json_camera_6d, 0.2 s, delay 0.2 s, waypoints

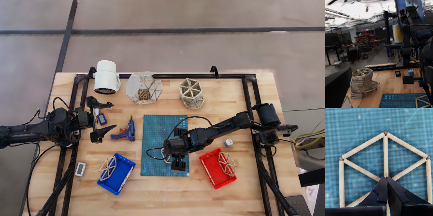R 53 207 1045, -35 35 87, 10 -91 41, 0. L -200 32 888, 97 -22 -4, 20 94 -27, 80. Camera 1054, 0 -42 -91
{"right": {"position": [0.053, 0.207, 1.045], "rotation": [-0.930, -0.233, -0.284, 0.103, -0.907, 0.408], "gripper": 0.000}, "left": {"position": [-0.200, 0.032, 0.888], "rotation": [-0.098, -0.254, -0.962, 0.200, 0.942, -0.269], "gripper": 0.080}}

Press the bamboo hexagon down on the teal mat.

{"right": {"position": [0.055, 0.209, 1.050], "rotation": [-0.931, -0.226, -0.287, 0.096, -0.910, 0.404], "gripper": 0.000}, "left": {"position": [-0.199, 0.032, 0.888], "rotation": [-0.098, -0.254, -0.962, 0.200, 0.942, -0.269], "gripper": 0.080}}
